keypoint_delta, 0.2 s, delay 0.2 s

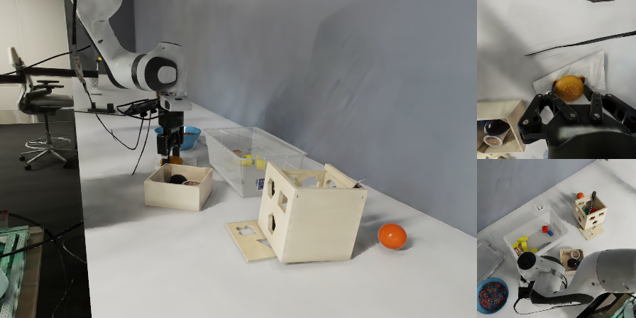R -193 334 971, 0 100 0, 23 0 97, 70. Camera 356, 2 31 95, 100 -5 0

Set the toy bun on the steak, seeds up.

R502499502508500538490500461
